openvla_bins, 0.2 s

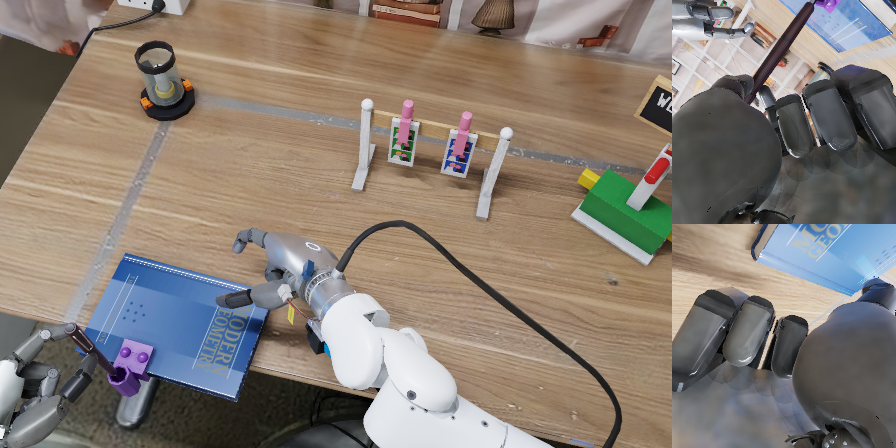R -135 75 904, -67 38 63, -18 75 -64, 73, tips -54 -122 236, -53 -209 236, -11 -138 135, 9 -142 131, 21 -151 119. L -294 150 789, 81 -33 48, -56 -67 48, 10, tips -47 161 224, -47 179 225, -18 148 133, 0 151 127, 13 162 117. Camera 903, 0 -52 -86

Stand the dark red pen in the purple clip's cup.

128 128 128 128 128 128 199 128 128 128 128 128 128 128 128 128 128 128 128 128 128 128 128 130 132 128 128 128 0 128 128 128 128 128 128 128 128 128 128 128 128 128 128 128
